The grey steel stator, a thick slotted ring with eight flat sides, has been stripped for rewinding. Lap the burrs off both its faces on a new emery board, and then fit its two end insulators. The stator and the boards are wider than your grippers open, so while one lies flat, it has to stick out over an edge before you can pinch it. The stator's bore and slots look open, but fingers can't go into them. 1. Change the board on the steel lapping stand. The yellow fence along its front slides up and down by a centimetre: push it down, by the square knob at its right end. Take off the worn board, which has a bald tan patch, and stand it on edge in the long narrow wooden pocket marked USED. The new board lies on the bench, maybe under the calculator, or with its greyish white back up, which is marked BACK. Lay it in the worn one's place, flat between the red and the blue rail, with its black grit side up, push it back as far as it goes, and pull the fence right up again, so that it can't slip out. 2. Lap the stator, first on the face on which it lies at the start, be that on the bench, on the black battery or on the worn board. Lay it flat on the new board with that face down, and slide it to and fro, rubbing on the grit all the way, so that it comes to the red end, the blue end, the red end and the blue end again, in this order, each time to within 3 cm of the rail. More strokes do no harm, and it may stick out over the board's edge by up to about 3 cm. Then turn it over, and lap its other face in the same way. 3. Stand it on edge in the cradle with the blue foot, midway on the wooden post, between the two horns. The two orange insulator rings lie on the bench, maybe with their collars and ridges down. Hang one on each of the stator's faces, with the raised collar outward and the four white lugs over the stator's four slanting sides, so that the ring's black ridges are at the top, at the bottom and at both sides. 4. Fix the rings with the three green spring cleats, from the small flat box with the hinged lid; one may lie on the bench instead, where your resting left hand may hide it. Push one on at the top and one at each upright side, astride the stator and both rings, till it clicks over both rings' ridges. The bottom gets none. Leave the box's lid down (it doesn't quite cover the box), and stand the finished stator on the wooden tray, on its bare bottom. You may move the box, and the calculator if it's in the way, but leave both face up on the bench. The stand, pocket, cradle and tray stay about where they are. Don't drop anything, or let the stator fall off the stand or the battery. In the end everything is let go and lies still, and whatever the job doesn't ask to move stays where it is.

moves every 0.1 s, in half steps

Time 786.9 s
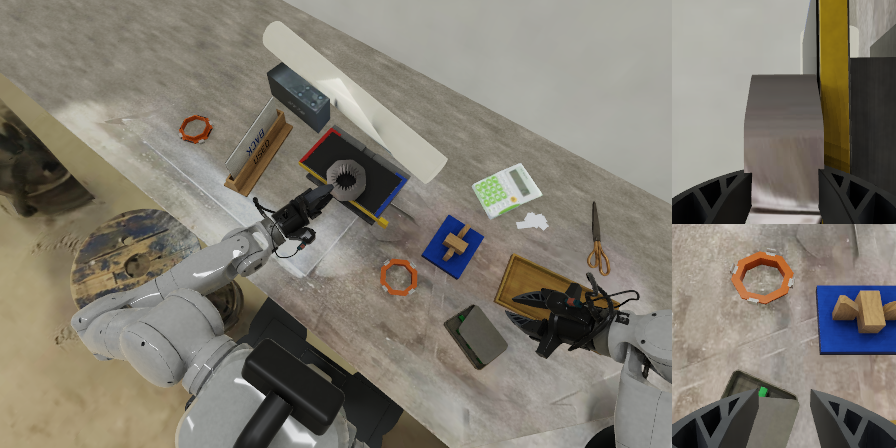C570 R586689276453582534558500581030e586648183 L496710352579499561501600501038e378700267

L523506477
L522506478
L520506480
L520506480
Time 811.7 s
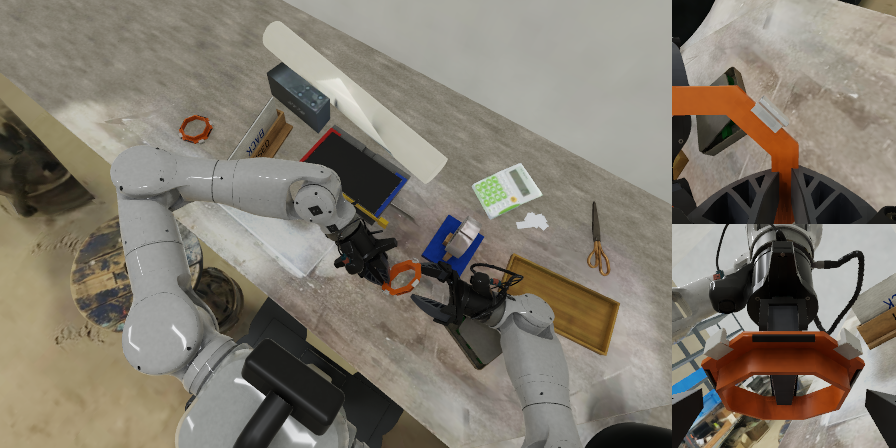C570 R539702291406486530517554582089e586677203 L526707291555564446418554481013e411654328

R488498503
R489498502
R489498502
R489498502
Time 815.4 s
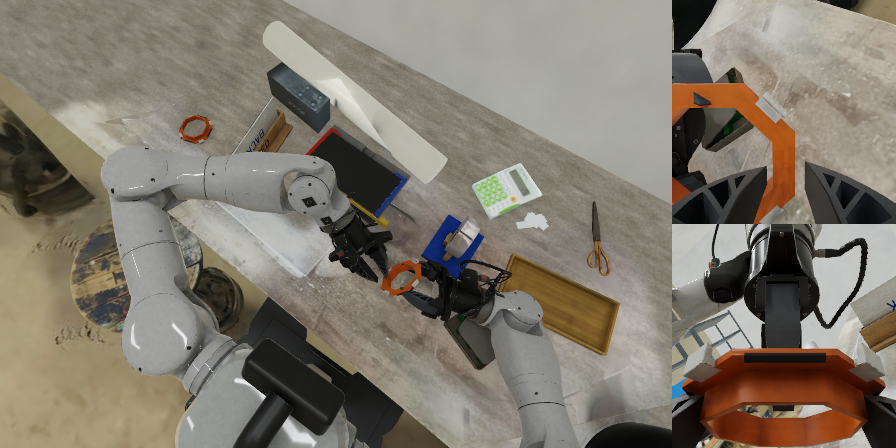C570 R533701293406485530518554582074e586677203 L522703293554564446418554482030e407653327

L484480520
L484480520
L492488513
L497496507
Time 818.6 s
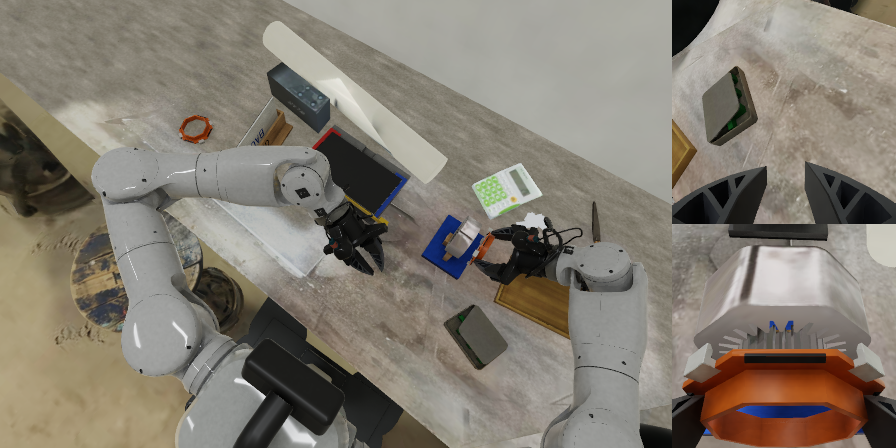C570 R585715315445573540559500581074e587651219 L520700296554565446418554482030e405652326

R492498506
R490498507
R488498508
R490500507502500499490
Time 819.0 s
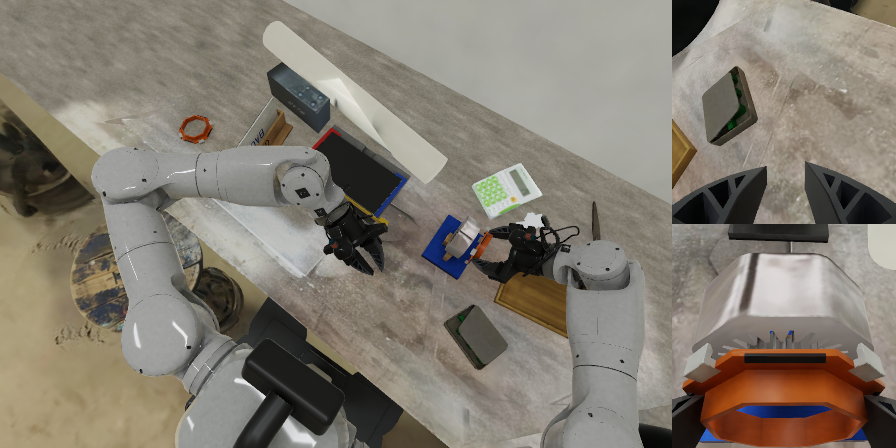C570 R584715316445573540559499581074e587651220 L520700296554565446418554482030e405652326

R493498504
R495498503
R498498504
R494498506
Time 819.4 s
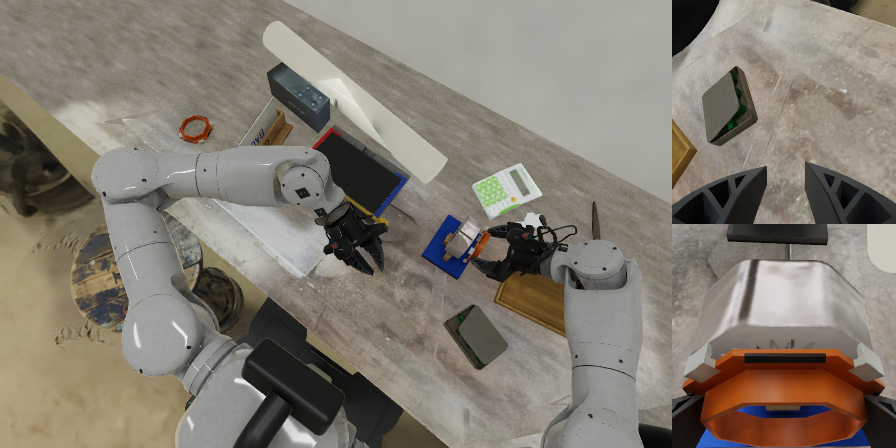C570 R583715316445573541559499581074e587651220 L520700296554565446418554482030e405652326

R492498506
R492498506
R492498506
R493498507
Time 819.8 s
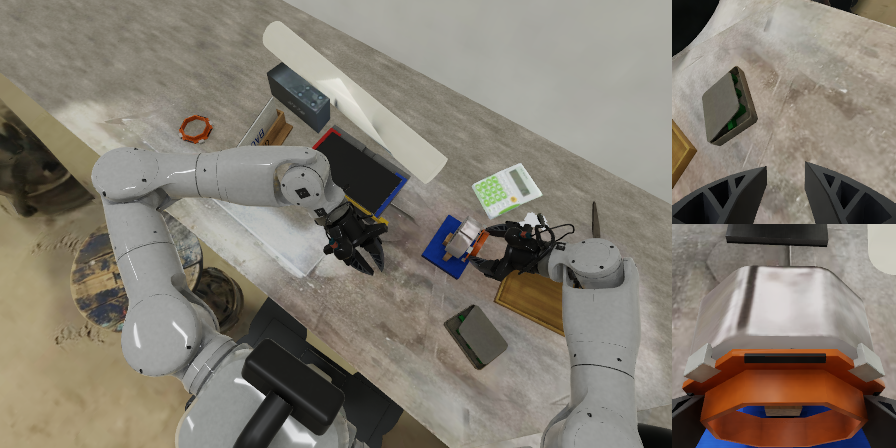C570 R582715317445573541559499581074e587651220 L520700296554565446418554482030e405652326

R493498504e497490507
R493498504e497488507
R495500503
R492500506
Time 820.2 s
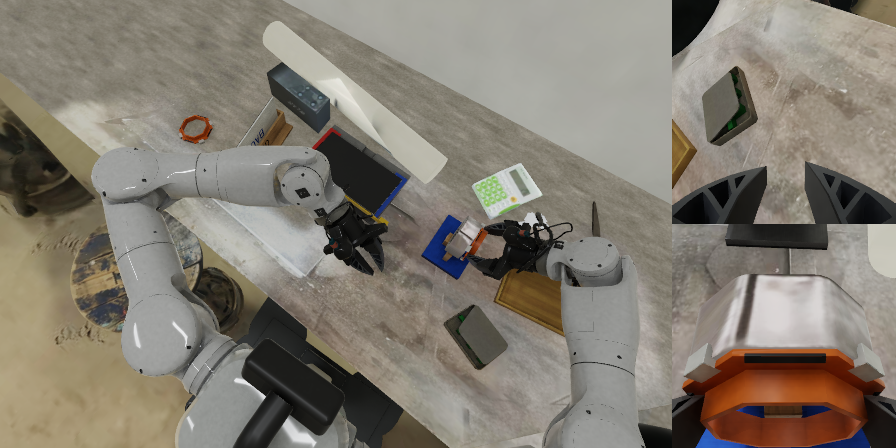C570 R581715317445573541559499581074e586650221 L520700296554565446418554482030e405652326

R493500504
R495500503
R497500502
R497500502
R497500502
R496500501
R496500501
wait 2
R498500501500500500514
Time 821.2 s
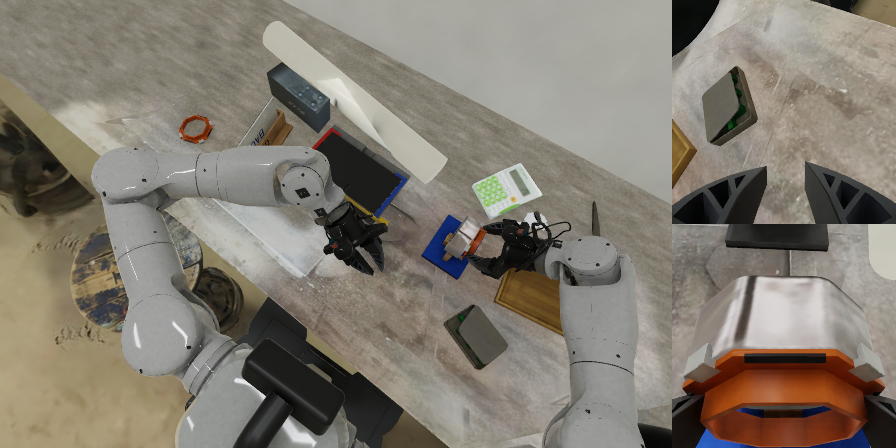C570 R581715318445573541559499581074e586650221 L520700296554565446418554482030e405652326

R498500501500500500511
R498500501500500500510
hold
R497500502
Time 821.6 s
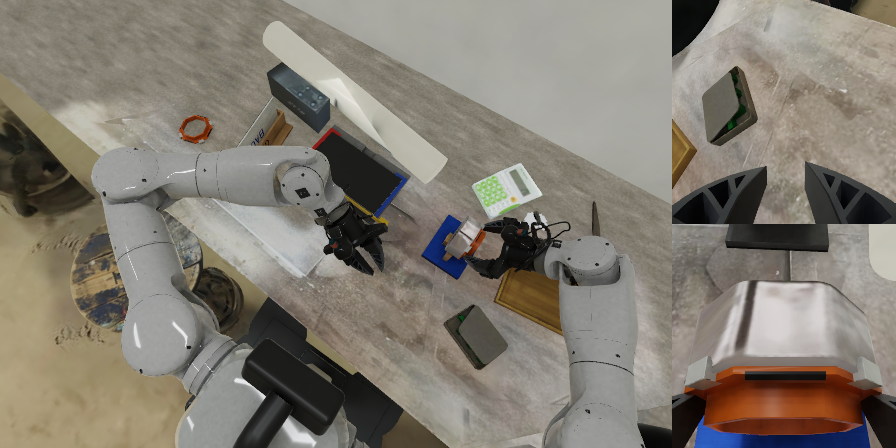C570 R580715318445573541559499581084e586650221 L520700296554565446418554482030e405652326

R495500503
R493500504
R494502506
R497500502
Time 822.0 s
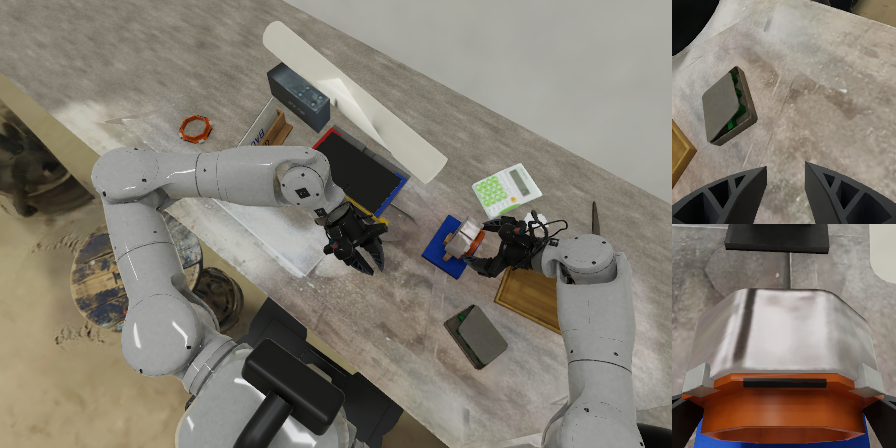C570 R579715319445573541559499581084e586650221 L520700296554565446418554482030e405652326

hold
R507500496
R515500490
R513500491
R518494491
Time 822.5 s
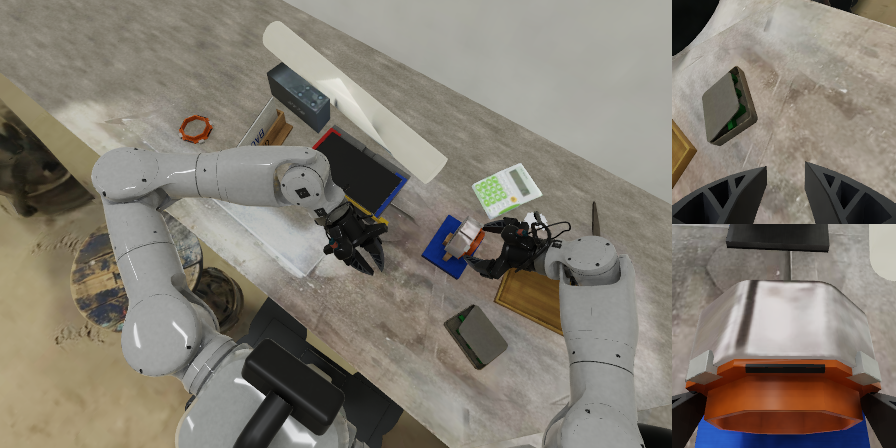C570 R581715318445573541558499581084e586649221 L520700296554565446418554482030e405652326

R520486487
R526462485
R526442485
R519458492
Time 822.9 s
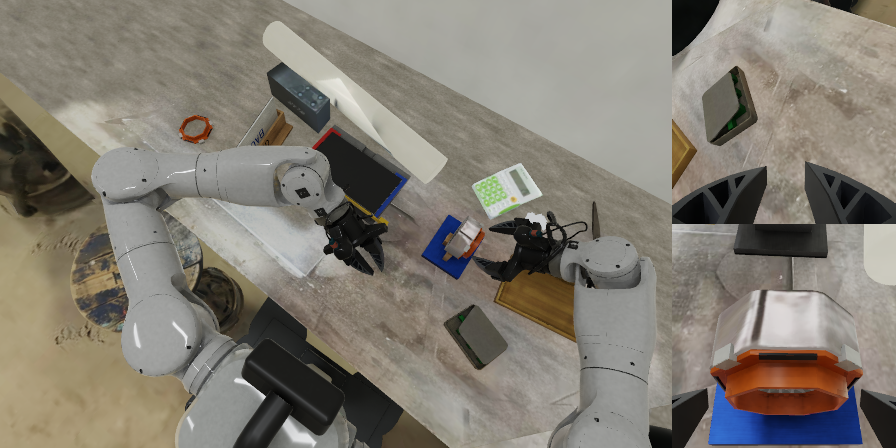C570 R584708315445573540558499581084e587647219 L520700296554565446418554482030e405652326

R511486498
R503502498
R503502498
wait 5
L500500500500500500540
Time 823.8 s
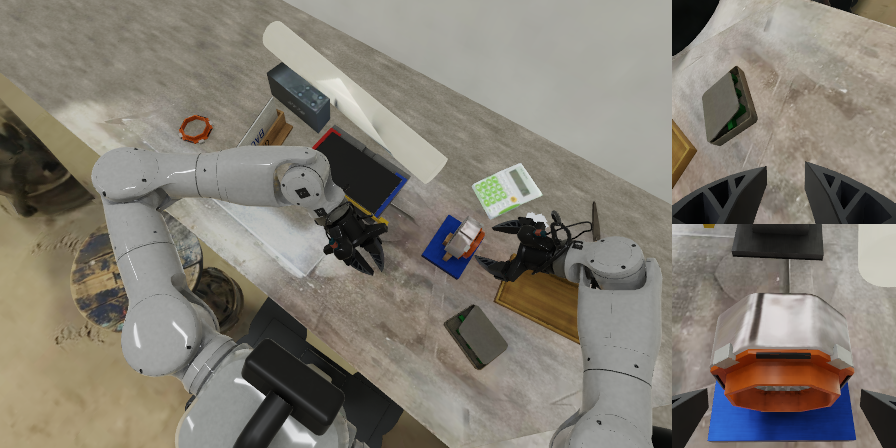C570 R585707315445573541559499581084e587647218 L520700296554565446418554482037e405652326

L500498500500500500540
L500498500500500500540
L500498500500500500527
L500500500499500498515
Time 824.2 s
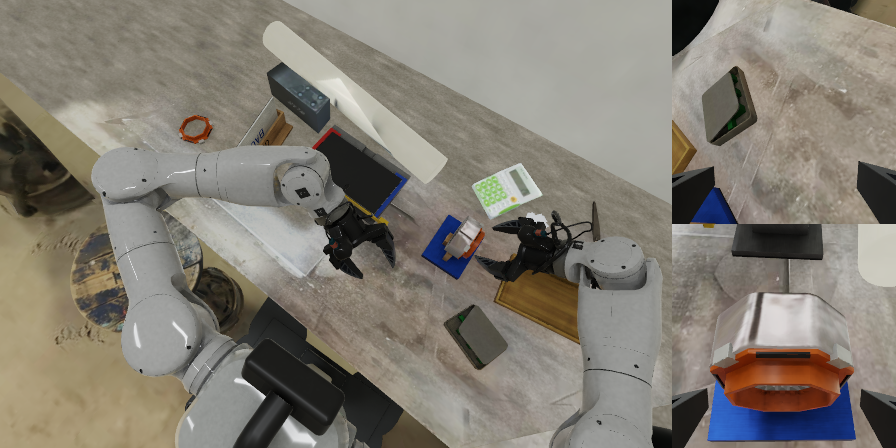C570 R585707315445573541559499581084e587647218 L520700296554565446418554482088e405652326

L500500500499500498505
hold
hold
L506502508503498501500e503496501
L513506534509494499500e506488501
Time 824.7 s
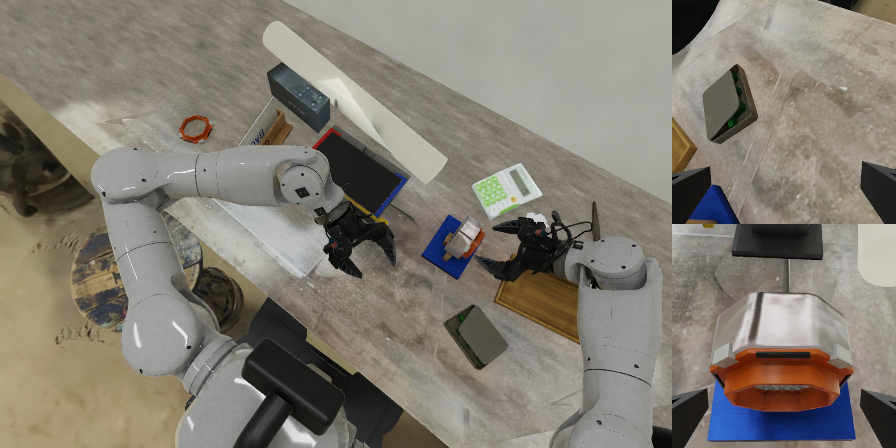C570 R585707315445573541559499581084e587647218 L520701298555565448418554482090e405651326

L524508573518490495500e509474503
L528506611529488493500e513462501
L528500644539484494500e514448500
L522488675546482494500e515438497
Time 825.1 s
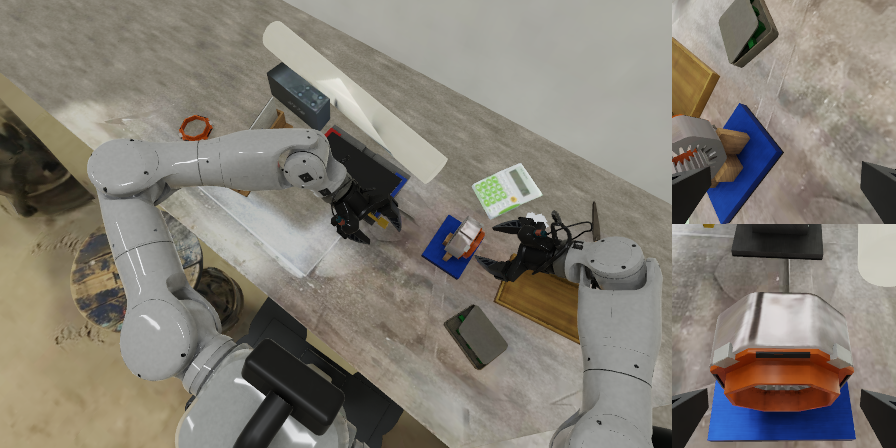C570 R585707315445573541559499581084e587647218 L525703322562572468422561486090e407644326

L507470699552480495500e513430491
L487448720556480494500e508424483
L465420727562480495500e503420476
L441394726564480499500e499420469
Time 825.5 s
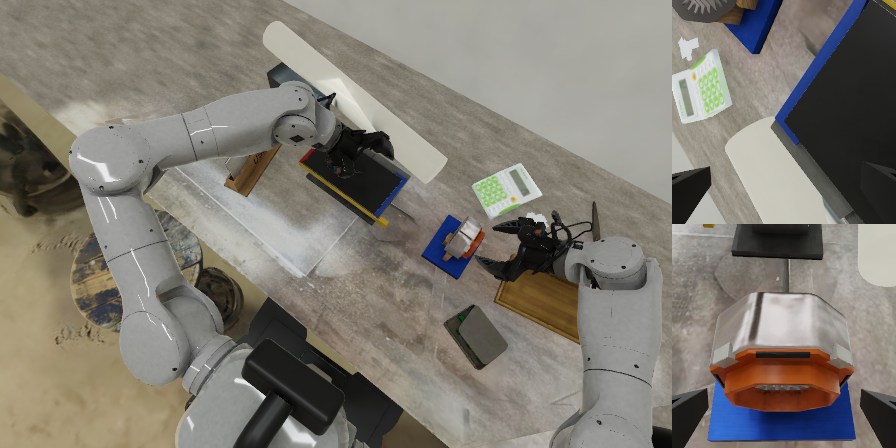C570 R585707315445573541559499581084e587647218 L522696361566575502425566499090e409631324

L421372708560482501500e496424464
L407360686556482501500e492432462
L401358654550482503500e489440462
L405370620541484504500e489452464
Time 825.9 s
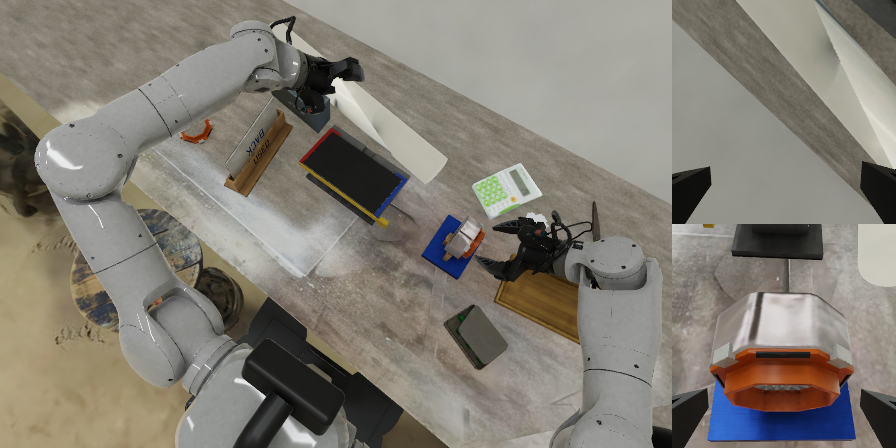C570 R585707315445573541559499581084e587647218 L504671398562568538423562515090e407618317

L423394582531488503500e490464471
L452432546518492502500e495478482
L482468517508498502500e499490491
L498490504
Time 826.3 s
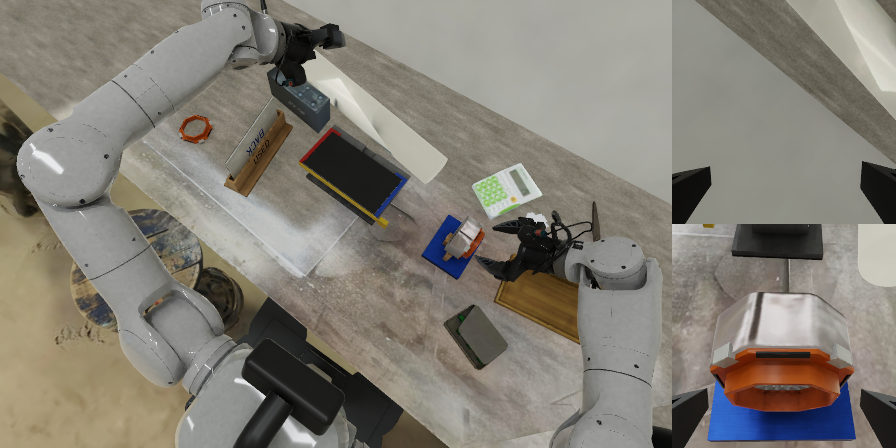C570 R585707315445573541559499581084e587647218 L493657410559563551421558520090e406613313

hold
hold
hold
L494506506e501500502
L475534524501496504500e503504505
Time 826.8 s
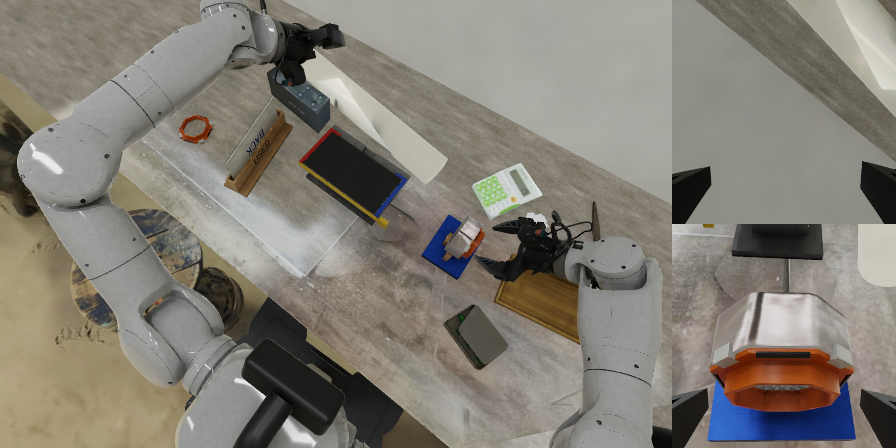C570 R585707315445573541559499581084e587647218 L493657410559563551421558520090e406613313

L443572547501492509500e507510510
L411610561500492514500e510516515
L378638566499492520500e512522521
L351656560500494526500e513526523
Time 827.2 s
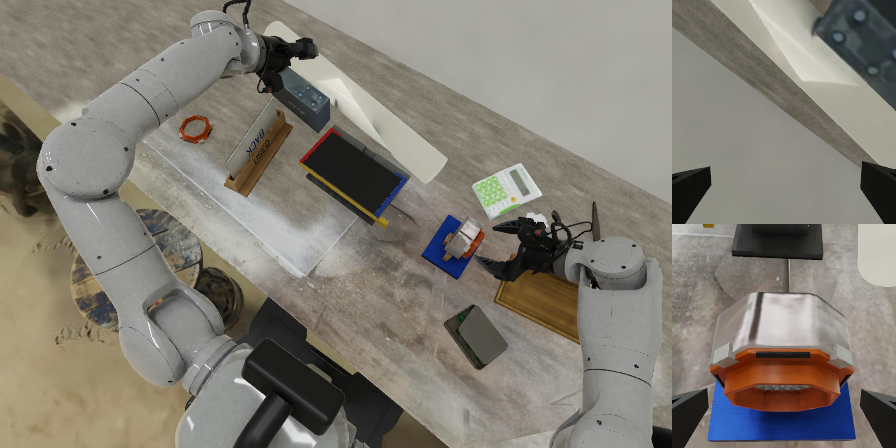C570 R585707315445573541559499581084e587647218 L477675421551566555416551518090e408616316

L326664545499496532500e513528523
L307660524495500537500e513530523
L298648502492506539500e513532523
L295630480489510541500e512532521
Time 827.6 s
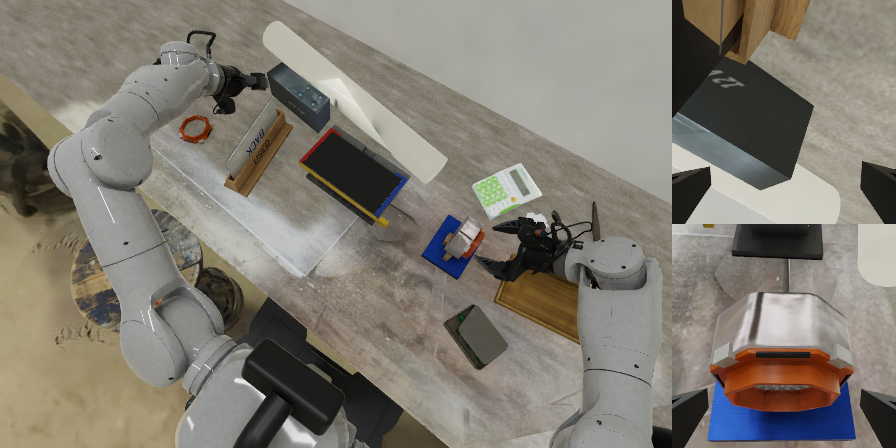C570 R585707315445573541559499581084e587647218 L441706427536577553407530519090e410622320

L300610459484512542500e510530519
L317586448482512538500e510528515
L340562443482512534500e509524513
L367542444481512529500e507520510
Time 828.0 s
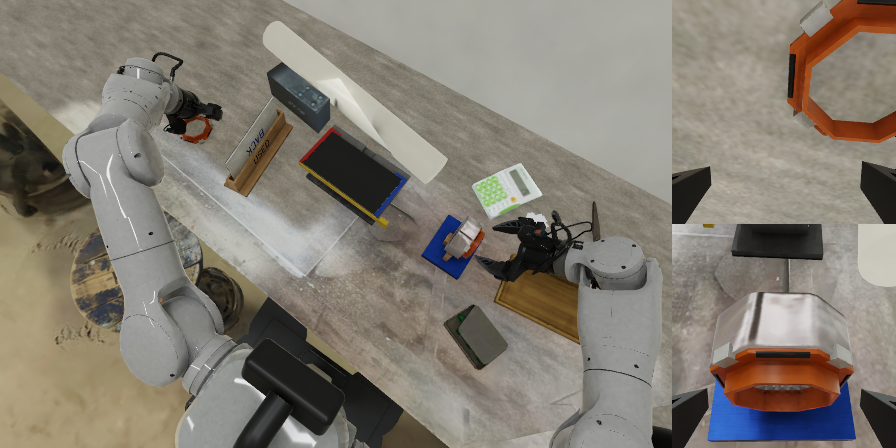C570 R585707315445573541559499581084e587647218 L401725416517591538404506527090e412627323

L401524455484510523500e506516508
L442512474490504514500e503510505
L476506489497502507500e501502502
L496502498
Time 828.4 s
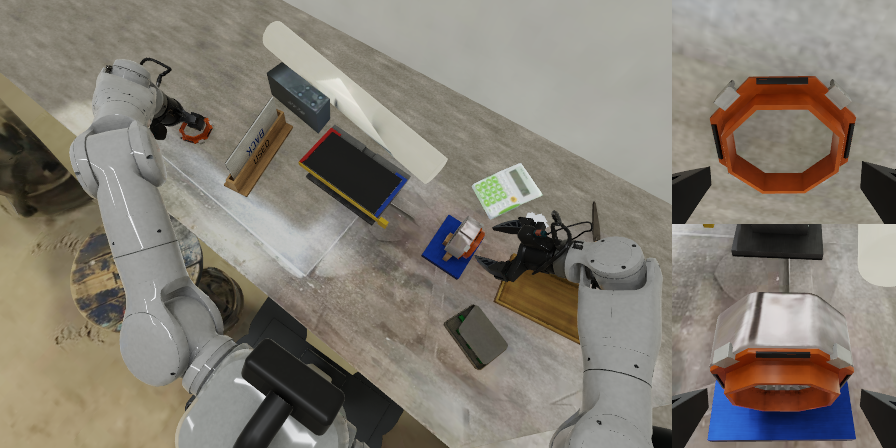C570 R585707315445573541559499581084e587647218 L390727411510594533405500530090e412629324

hold
hold
hold
L505518504e502516506
L507548514e501544516
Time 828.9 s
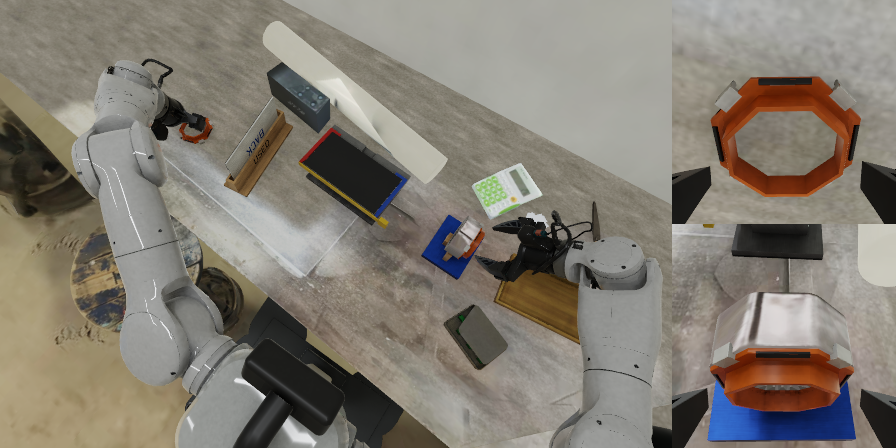C570 R585707315445573541559499581084e587647218 L391728412510594533405500530090e412630325

L504556517e499554517
L496538505e498534508
L496514501
hold
